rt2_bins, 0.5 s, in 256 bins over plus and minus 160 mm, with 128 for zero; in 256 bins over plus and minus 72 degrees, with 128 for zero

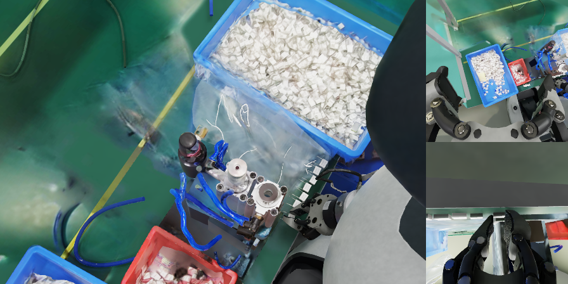R 175 -78 12, 52 20 -83, -25 97 7, 16. L 255 349 601, 77 -22 -59, -27 -96 1, 121. Camera 196 195 1056, 19 -29 -94, -84 -54 0

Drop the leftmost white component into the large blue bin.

0 126 132 143 130 124 134 236 128 128 128 128 128 128 0
